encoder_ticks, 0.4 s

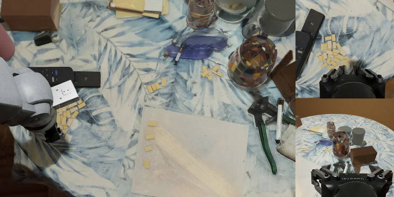R joints -121 72 70 136 20 -31 -37, 306 -330 186, 80 23 -56, 28 -96 1, 102. L joints 131 65 -38 -110 -99 19 2, 349 256 32, 1 0 -100, -90 -45 -1, 25. Camera 136 31 1041, 29 0 -96, 1 -100 0
676,2868,2850,3594,2281,1692,1630,102,3543,2793,1621,795,918,2267,2070,25

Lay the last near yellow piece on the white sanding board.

676,2868,2850,3594,2281,1692,1630,102,3551,2787,1627,810,919,2265,2081,24
